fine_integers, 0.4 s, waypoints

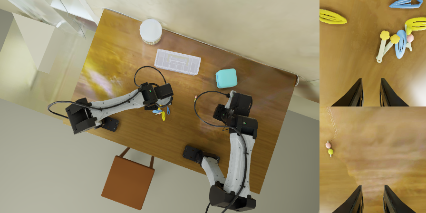R 258 -275 155, 20 -2 -98, -2 -100 2, 27. L 197 60 75, -3 -2 -100, -92 -39 3, 23. Camera 157 -3 942, 3 2 -100, 34 -94 -1
25841,-27498,15491,31069,-309,3113,2676,19724,5995,7541,25925,-17213,-183,2261

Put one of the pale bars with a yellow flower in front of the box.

25037,-30347,17263,31276,262,3738,2734,19945,3893,6709,24862,-19211,-313,2196
